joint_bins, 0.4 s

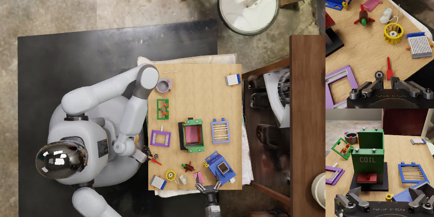R joints 15 41 -66 52 59 11 -78, 576 -212 163, 2 84 -54, 100 -2 0, 92. L joints -17 -73 78 -128 -127 7 -72, 297 -115 85, 38 -34 -86, -65 -76 1, 15. Camera 343 132 1992, 2 1 -100, 99 -12 2

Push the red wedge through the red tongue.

128 128 128 128 128 128 128 231 126 118 135 130 125 115 124 40
